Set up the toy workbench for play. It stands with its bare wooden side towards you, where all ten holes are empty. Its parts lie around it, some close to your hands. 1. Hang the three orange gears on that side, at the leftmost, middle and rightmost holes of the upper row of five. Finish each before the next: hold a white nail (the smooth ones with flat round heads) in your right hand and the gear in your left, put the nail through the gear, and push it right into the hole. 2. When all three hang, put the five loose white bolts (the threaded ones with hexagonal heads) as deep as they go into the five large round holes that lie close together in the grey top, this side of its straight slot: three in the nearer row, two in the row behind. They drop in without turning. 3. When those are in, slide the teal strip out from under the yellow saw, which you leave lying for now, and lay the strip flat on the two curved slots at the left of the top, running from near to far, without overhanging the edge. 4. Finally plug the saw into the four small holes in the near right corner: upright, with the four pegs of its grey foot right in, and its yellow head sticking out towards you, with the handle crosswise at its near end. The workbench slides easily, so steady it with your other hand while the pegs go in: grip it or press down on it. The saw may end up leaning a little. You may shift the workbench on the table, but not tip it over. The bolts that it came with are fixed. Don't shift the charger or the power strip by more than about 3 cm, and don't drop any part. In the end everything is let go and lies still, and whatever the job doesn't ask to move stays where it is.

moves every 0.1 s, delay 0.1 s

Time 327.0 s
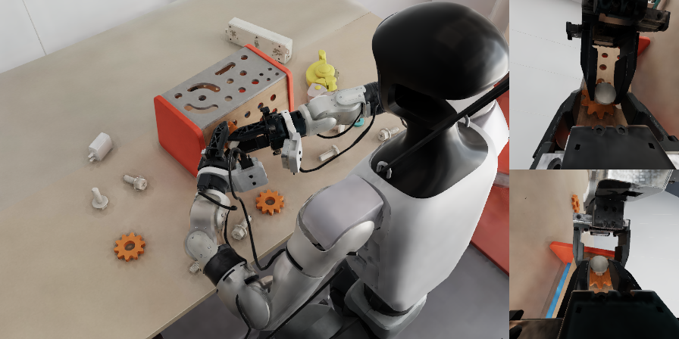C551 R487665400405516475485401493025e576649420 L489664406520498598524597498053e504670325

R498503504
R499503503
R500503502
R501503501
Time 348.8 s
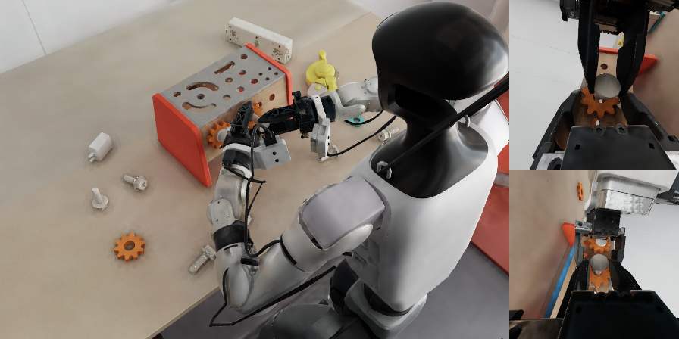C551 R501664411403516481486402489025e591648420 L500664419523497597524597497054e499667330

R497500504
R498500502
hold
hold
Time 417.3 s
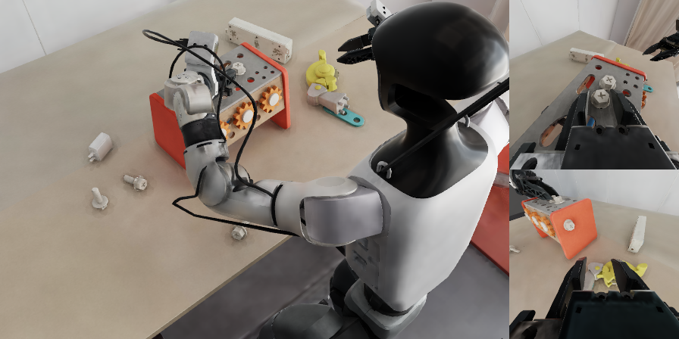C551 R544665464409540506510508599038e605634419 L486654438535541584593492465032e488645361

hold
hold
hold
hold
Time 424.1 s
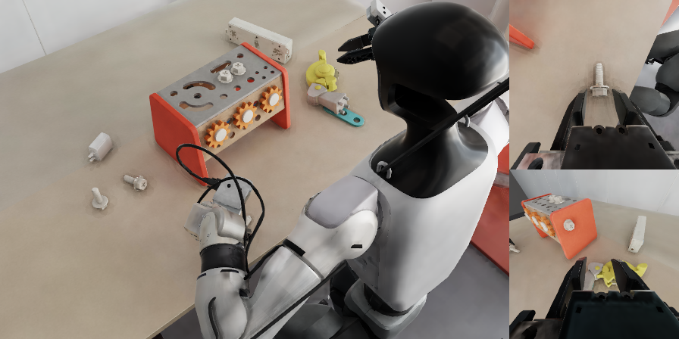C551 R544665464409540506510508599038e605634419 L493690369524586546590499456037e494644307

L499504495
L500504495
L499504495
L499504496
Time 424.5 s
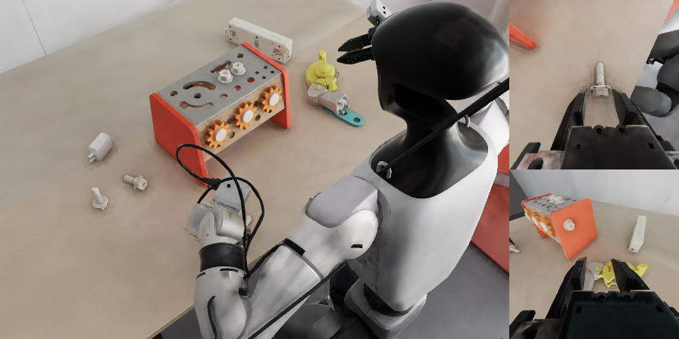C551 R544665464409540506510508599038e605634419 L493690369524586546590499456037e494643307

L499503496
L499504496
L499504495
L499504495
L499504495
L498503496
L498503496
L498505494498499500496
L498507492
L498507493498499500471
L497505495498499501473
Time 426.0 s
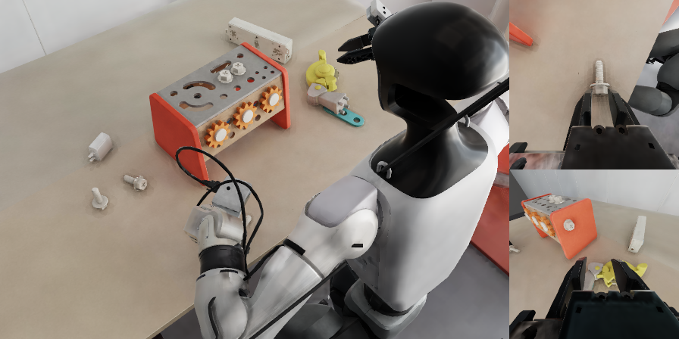C551 R544665464409540506511508599038e605634419 L493691368524586546589498455022e494643306

L498504495
L498504495
L498504495
L498504495
L498504495
L498503496
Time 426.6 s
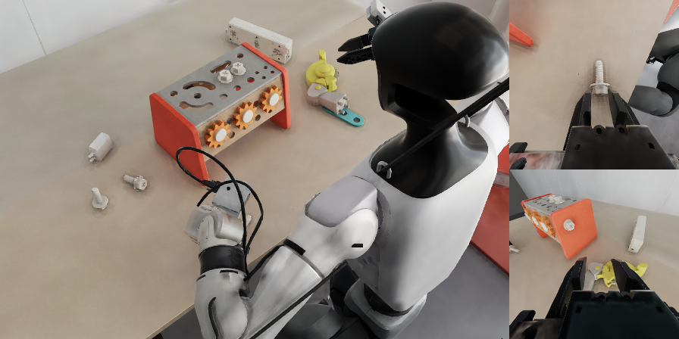C551 R544665464409540506511508599038e605634419 L493691368524585546589499455022e494643306

L498503496
L499503496
L499503496
L499503496
L499503496
L499503497
L499503497
L499503497
L500503497
L500503497
L500502497
L500482502501503502490
L501461507505506504490
L503455518511511508490
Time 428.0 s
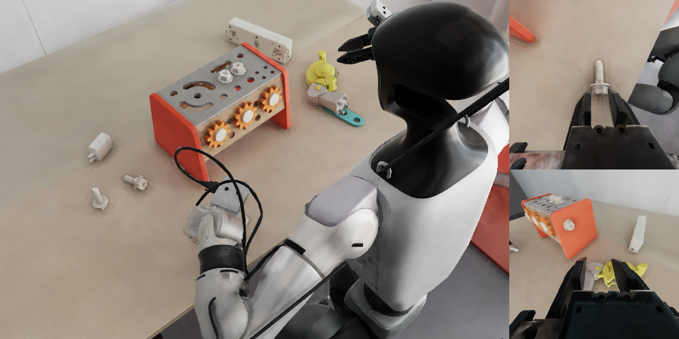C551 R544665464409540506511508599038e605634419 L492687367522586545589501454022e494642306

L504462525515514510490
L504473527516516511490
L504477528517518511490
L503479527517518512490
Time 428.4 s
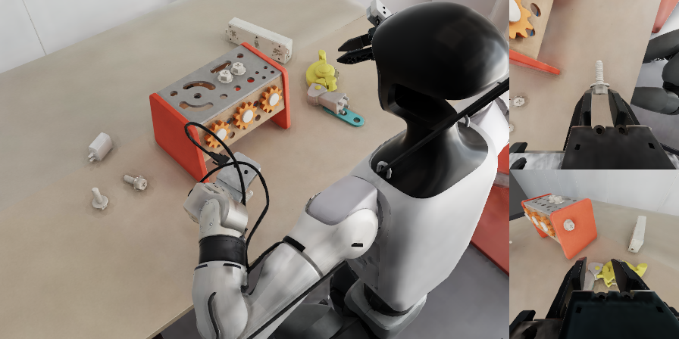C551 R544665464409540506511508599038e605634419 L493676376521580556579520442022e493640307

L504482526516517512490
L504482526515517512490
L504482526515517512490
L504482525514517512490
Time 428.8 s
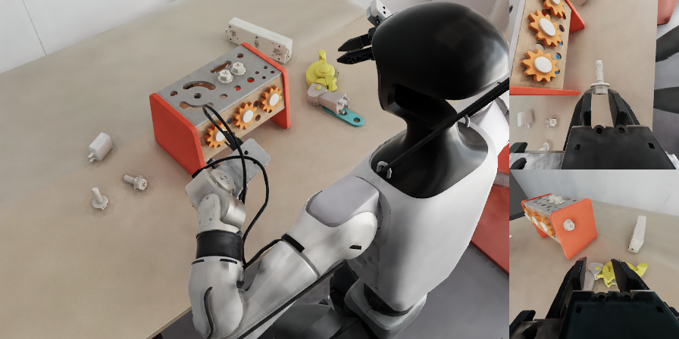C551 R544665464409540506511508599038e605634419 L493670384522572565563541434022e491640310

L504483525514517512490
L504483525513517513490
L504484524511518513490e489494516
L505485524509518514490e489494519
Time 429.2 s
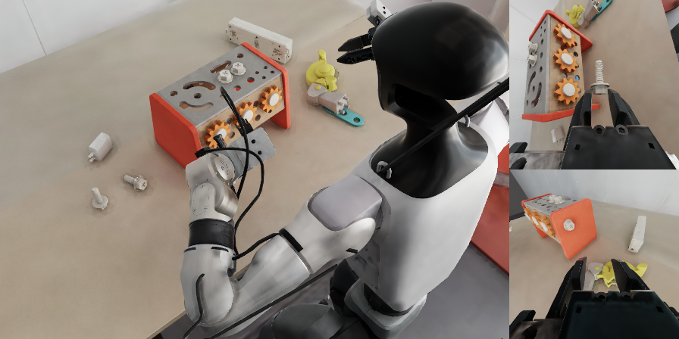C551 R544665464409540506511508599038e605634419 L494664393525565572541560431022e488640315

L504486523508518515490
L505487522507517515490
L505488521505517516490
L504488521503517517490
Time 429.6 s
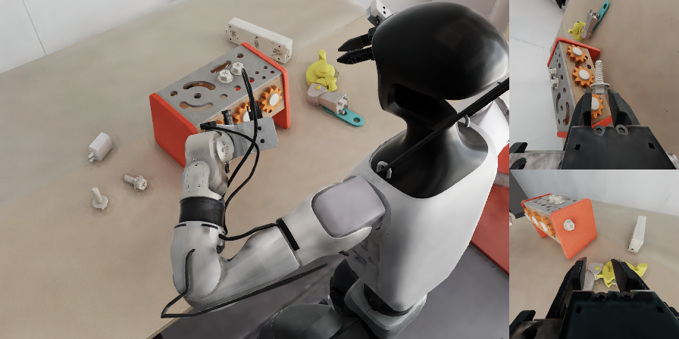C551 R544665464409540506511508599038e605634419 L495658402528563573514572432022e484640323

L503489520502516517490
L503490519501516518490
L502489519501515519490
L502488519500515520490
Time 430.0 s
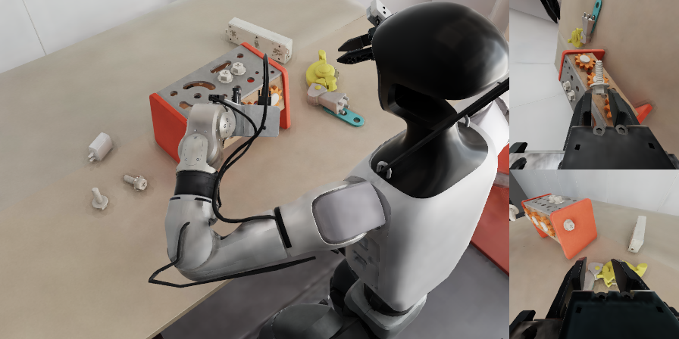C551 R544665464409540506511508599038e605634419 L496654409527566570489574434022e482640333

L502489519499514520490
L502489518498514520490
L501489518498514520490
L500488518498513521490
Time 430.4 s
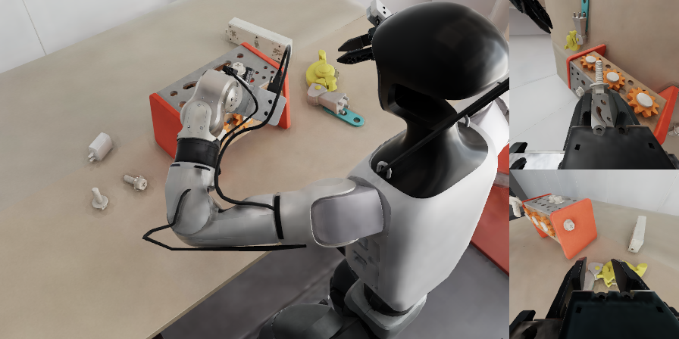C551 R544665464409540506511508599038e605634419 L497649416521574564457566438022e481636346

L501488518498513521490
L501487517497513522490
L501487517497513522490
L500487517497512522490
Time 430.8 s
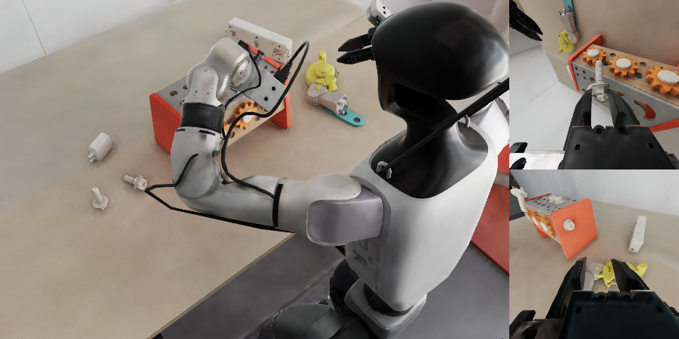C551 R544665464409540506511508599038e605634419 L497646423511580559433550445022e483629356

L500487517497512521490e512471523
L500486517497512521490e515469521
L500487517497512521490
L502489517497513521490
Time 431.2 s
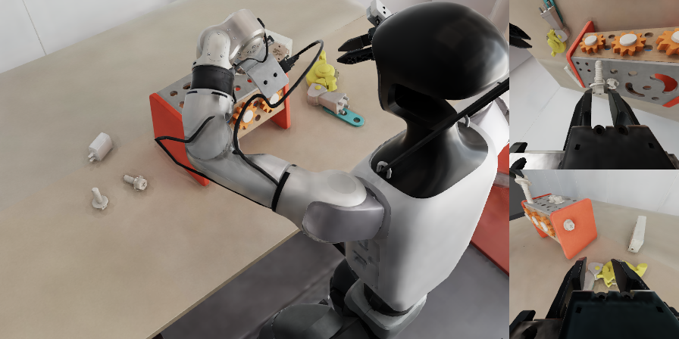C551 R544665464409540506511508599038e605634419 L497642429498583555416529453022e488621365

L501486517497513521490
L500487517497513521490
L500490515498511519490
L498493509498508515490
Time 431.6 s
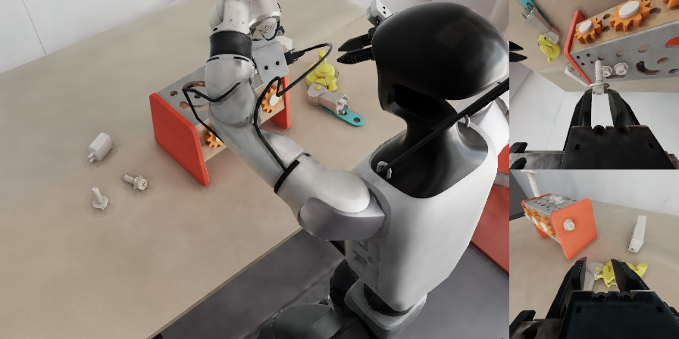C551 R544665464409540506511508599038e605634419 L498639436487583553406507466022e496614372

L498497504499504509490
L500500501500503505490
L502502501501502503490
L503502501501502503490
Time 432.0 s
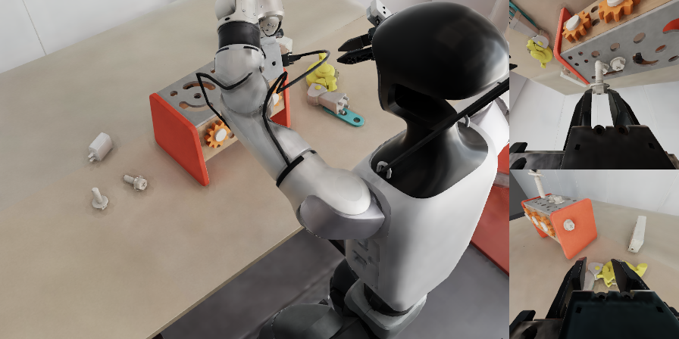C551 R544665464409540506511508599038e605634419 L497641436482584552405499469022e498614374

L504501501502502503490
L503500501502502502490
L502496501
L503493502
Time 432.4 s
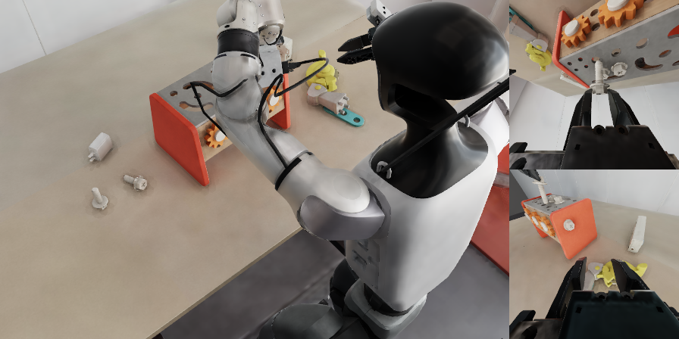C551 R544665464409540506511508599038e605634419 L497643436482583552405498469022e497616374

L503492501
L503493501
L503493501
L503492501
L503492501
L503492501
L503492501
L503492501
L503492501
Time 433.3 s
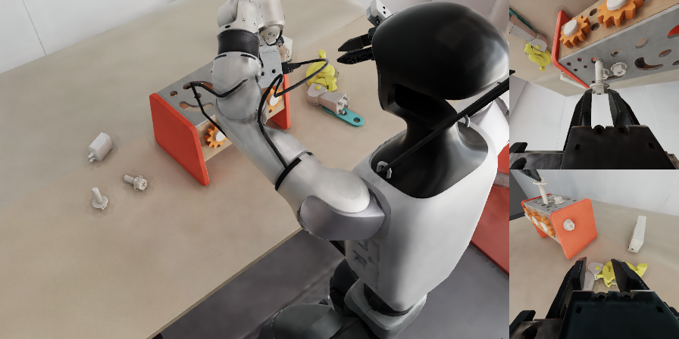C551 R544665464409540506511508599038e605634419 L497643436481583553405498469022e497616374

L503494501
L502496501
L501498500
L501498500
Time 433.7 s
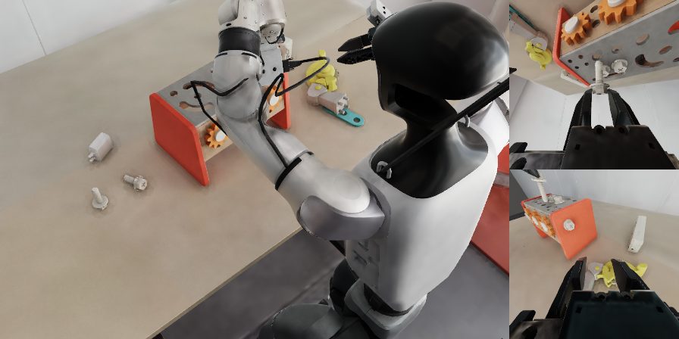C551 R544665464409540506511508599038e605634419 L497642437481582554405498470022e497615374

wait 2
L501500500
L501502501
L502503501
L501505501
L502505501
L501505501
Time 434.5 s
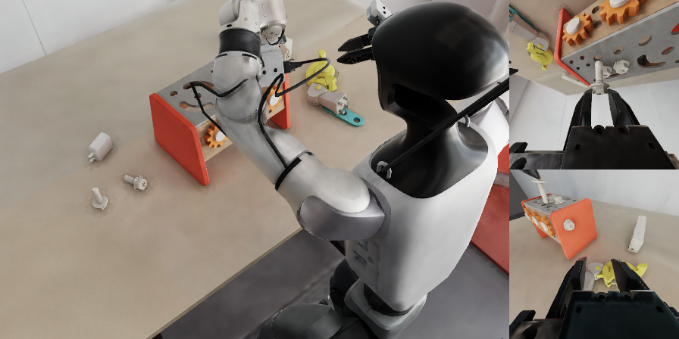C551 R544665464409540506511508599038e605634419 L498643437482582554404498471022e497616374

L500505501
L500506500
L500505500
L500505500
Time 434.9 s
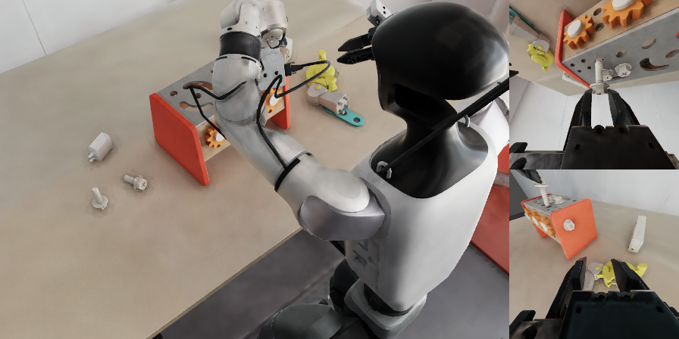C551 R544665464409540506511508599038e605634419 L499645437483583554404499471022e496617374

L499504501
L499504501
L499504501
L500504502
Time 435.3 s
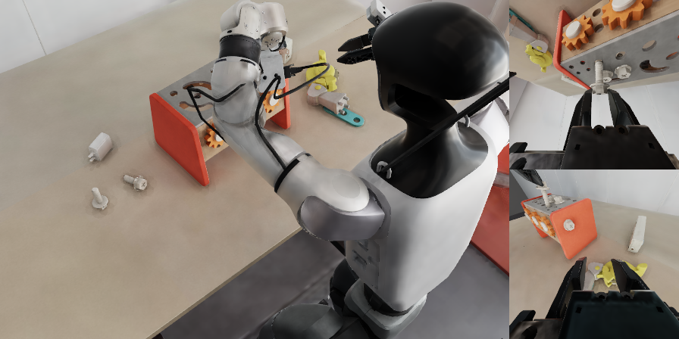C551 R544665464409540506511508599038e605634419 L498646437482582554405498470022e496618374

L500503503
L500504503
L500504502
L500505501
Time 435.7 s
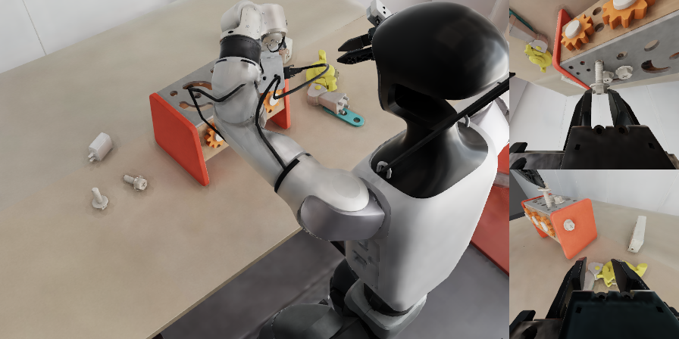C551 R544665464409540506511508599038e605634419 L498646438482582554404498471022e496618374

L500506500
L501506499
L501504499
hold
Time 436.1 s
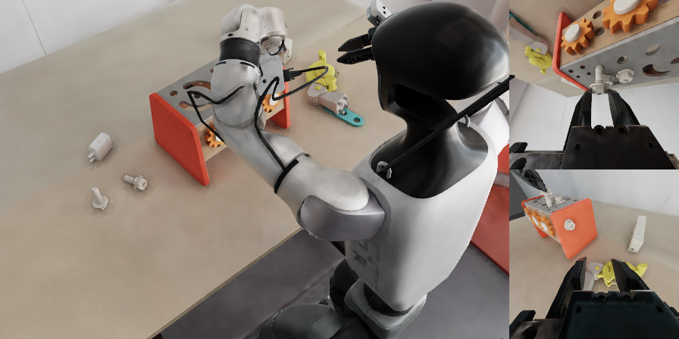C551 R544665464409540506511508599038e605634419 L498648437482582554404498471022e495619374

hold
hold
hold
L500504499503500500490
L501508498505500501490
